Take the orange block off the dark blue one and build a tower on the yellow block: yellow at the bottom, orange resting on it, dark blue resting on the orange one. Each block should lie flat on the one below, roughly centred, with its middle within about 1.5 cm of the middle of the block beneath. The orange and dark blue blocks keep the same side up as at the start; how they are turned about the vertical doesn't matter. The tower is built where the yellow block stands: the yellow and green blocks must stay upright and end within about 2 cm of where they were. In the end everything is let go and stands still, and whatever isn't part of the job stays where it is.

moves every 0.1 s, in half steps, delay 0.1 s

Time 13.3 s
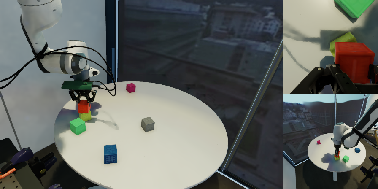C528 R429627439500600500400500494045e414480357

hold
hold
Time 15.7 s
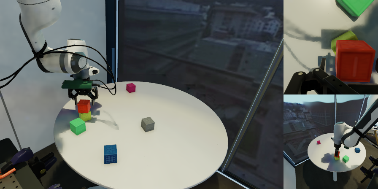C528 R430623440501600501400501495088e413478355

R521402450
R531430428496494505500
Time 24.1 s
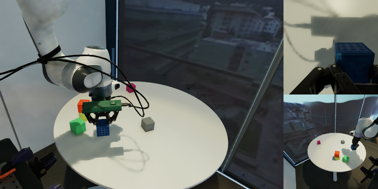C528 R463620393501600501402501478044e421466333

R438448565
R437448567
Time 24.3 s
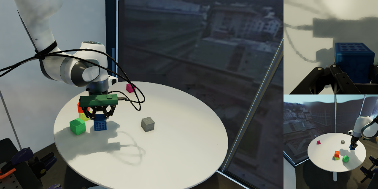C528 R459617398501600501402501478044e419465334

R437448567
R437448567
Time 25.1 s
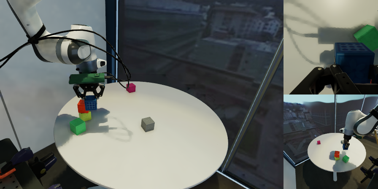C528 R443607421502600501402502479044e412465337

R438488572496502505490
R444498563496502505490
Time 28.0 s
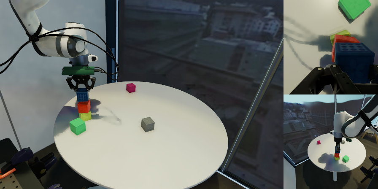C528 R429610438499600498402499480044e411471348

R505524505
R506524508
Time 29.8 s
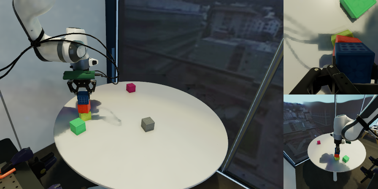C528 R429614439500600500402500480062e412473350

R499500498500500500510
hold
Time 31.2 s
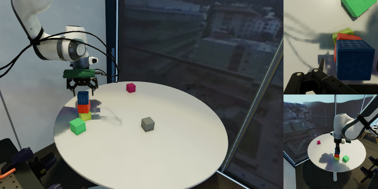C528 R430609440501600501402501480088e411471348

R493370488
R492390485
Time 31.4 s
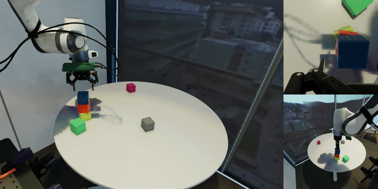C528 R430600441502600502402502481088e409468344

R492414485496498505500
R492448485496496505500
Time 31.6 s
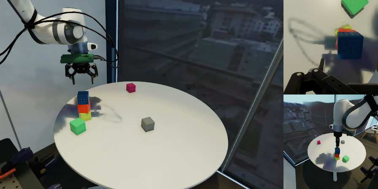C528 R430592440503600502402503482088e407465341

R492474485496496507500
R490488485496496507500
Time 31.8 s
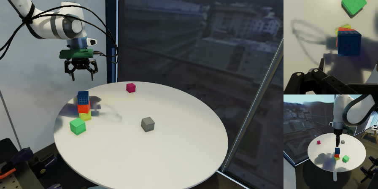C528 R431590440503600502402504482088e406464339

R489494487495496509500
R489494487496496507500
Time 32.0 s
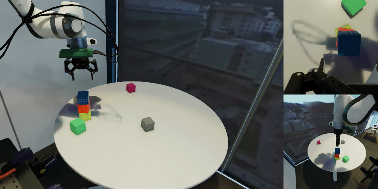C528 R431590440503600502402504482088e406464339

R491492489496494507500
R494492492496496505500
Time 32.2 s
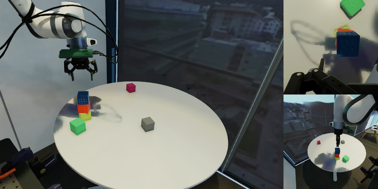C528 R430590439502600501402502481088e406464339

R495492495
R499492498
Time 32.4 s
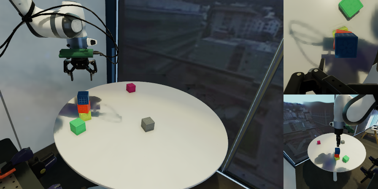C528 R429590438500600500402500480088e406464338

R499496502
R499498502
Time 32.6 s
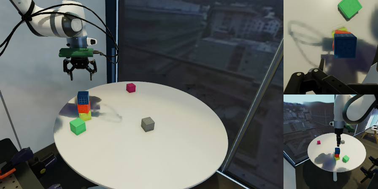C528 R429589438500600500402500480088e406463338

hold
hold
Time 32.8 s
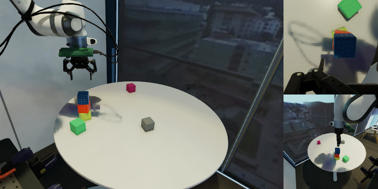C528 R429589438500600500402500480088e406463338

hold
hold
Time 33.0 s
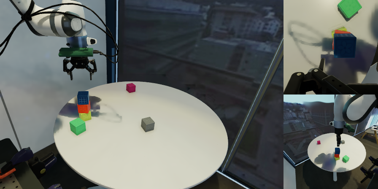C528 R429589438500600500402500480088e406463338

hold
hold
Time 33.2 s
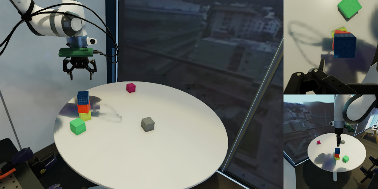C528 R429589438500600500402500480088e406463338

hold
hold
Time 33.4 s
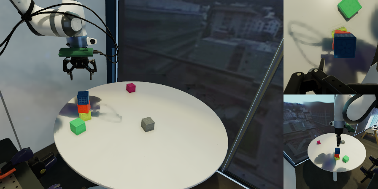C528 R429589438500600500402500480088e406463338

hold
hold
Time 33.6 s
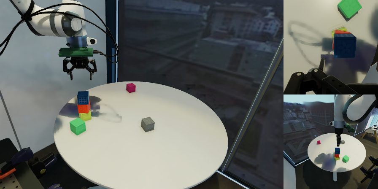C528 R429589438500600500402500480088e406463338

hold
hold
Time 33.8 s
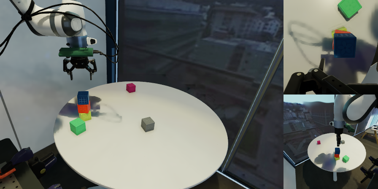C528 R429589438500600500402500480088e406463338

done
